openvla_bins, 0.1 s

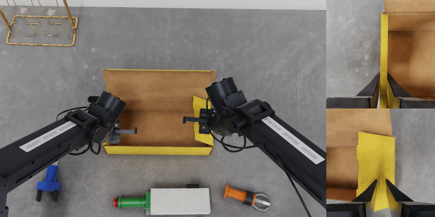R 116 43 821, -21 11 97, 97 10 20, 14. L -156 68 873, -2 9 100, 100 2 2, 8. Camera 853, 1 -45 -89

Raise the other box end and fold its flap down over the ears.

128 129 129 128 134 124 96 128 128 128 128 128 128 0
